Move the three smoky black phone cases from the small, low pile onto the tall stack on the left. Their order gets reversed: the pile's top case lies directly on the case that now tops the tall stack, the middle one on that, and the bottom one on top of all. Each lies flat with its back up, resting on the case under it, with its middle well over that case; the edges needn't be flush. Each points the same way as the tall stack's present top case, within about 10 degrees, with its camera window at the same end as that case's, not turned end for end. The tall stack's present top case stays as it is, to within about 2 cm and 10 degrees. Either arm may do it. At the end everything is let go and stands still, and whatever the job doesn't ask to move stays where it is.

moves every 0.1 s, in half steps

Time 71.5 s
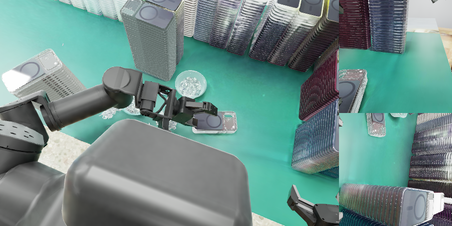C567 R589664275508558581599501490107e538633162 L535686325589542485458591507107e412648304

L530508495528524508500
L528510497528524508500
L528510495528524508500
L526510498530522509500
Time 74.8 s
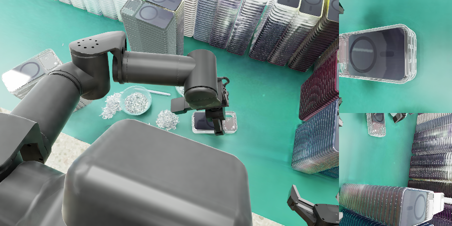C567 R589664275508558581599501490107e538633162 L546705333537593500501500600107e455624329

L502528498500498500495
L501524496500498500495
L502516498500498500490
L502510498500500500492
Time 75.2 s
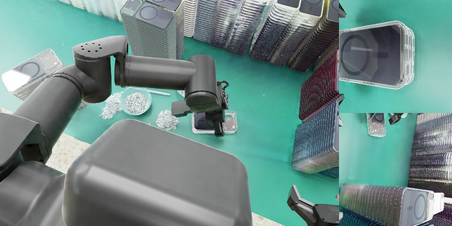C567 R589664275508558581599501490107e538633162 L546708333537593500500500600101e456626328

L500506498500500500461
L500504498500500500465
L500504498500500500475
L500504498500500500488
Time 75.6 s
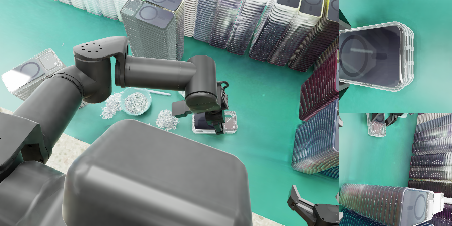C567 R589664275508558581599501490107e538633162 L546709333537593500500500600075e456626328

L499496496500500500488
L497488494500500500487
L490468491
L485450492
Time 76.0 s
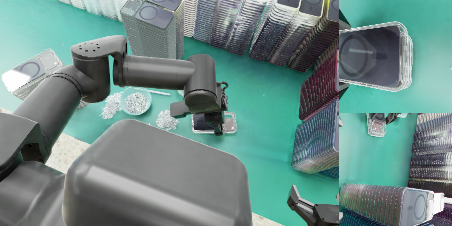C567 R589664275508558581599501490107e538633162 L544705331537593500500500600075e455626329

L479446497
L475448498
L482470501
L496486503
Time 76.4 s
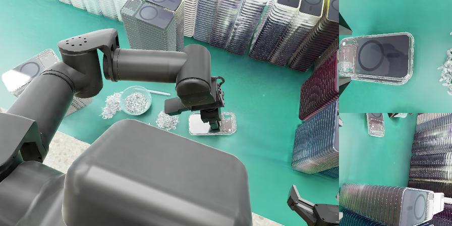C567 R589664275508558581599501490107e538633162 L541698330537593500500500600062e450624330

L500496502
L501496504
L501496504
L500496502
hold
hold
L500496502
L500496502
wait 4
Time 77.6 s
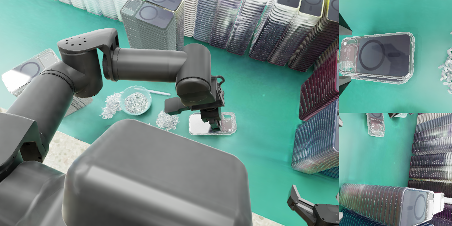C567 R589664275508558581599501490107e538633162 L541698330537593500500500600062e450624330

L500514502504500497540
L502528502508500497540
L501548496514500498534
L505554491519500495515
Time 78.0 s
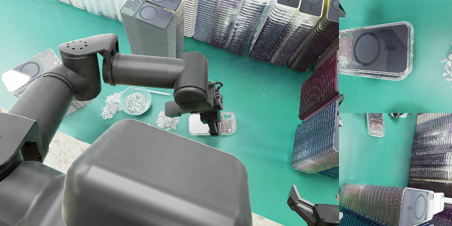C567 R589664275508558581599501490107e538633162 L542703332540591509499491600104e449626329

L504544485513502496505
L502532486506502499500
L501518496506500499500
L501516494
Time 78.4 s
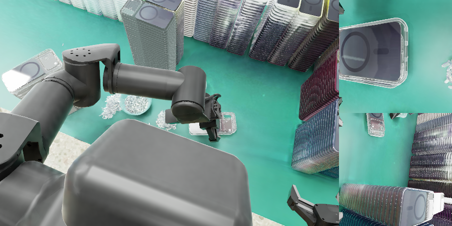C567 R589664275508558581599501490107e538633162 L542708331542590515499485599106e449630327

L501512494502502500489
L501510496500502500489
L501508494500502500460
L501506496500500500464
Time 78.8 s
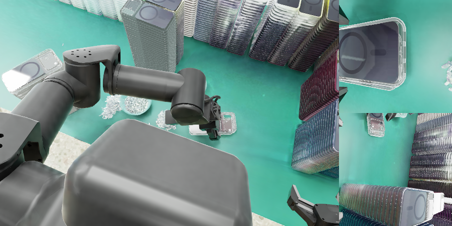C567 R589664275508558581599501490107e538633162 L542709331542589515499484599081e449630327

L501504496500500500475
L501504496500500500487
L499500494500500500487
L499496494500500500487
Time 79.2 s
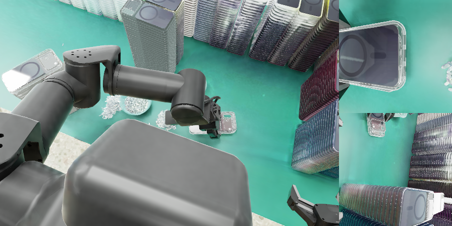C567 R589664275508558581599501490107e538633162 L542709331542589515499483599075e448630327

L496484490
L495474493
L488458492
L483446493
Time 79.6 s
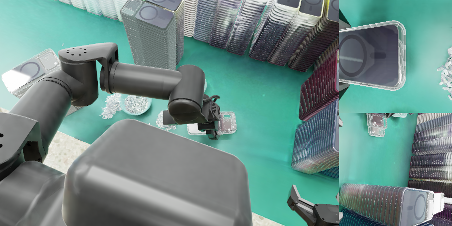C567 R589664275508558581599501490107e538633162 L541704329542590515499484599075e447630328

L485454496
L489466498500498498490
L494484499
L498496500e497490507
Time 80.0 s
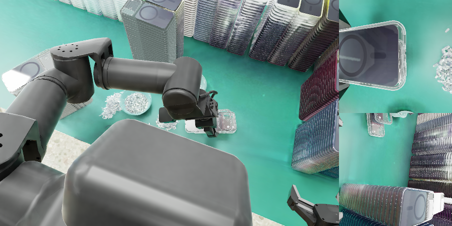C567 R589664275508558581599501490107e538633162 L538697329542589515498484599075e444628329

Le501490506
hold
hold
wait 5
L488480498
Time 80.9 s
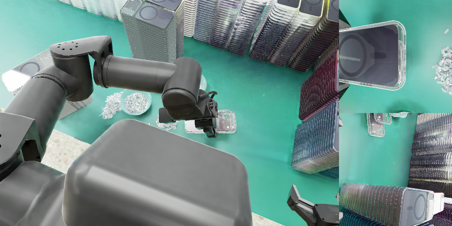C567 R589664275508558581599501490107e538633162 L538697328542589515498484599075e444627330

L473460498498496500490
L454436504498494500490
L441424508498492498490
L427420514500490498490e428454518
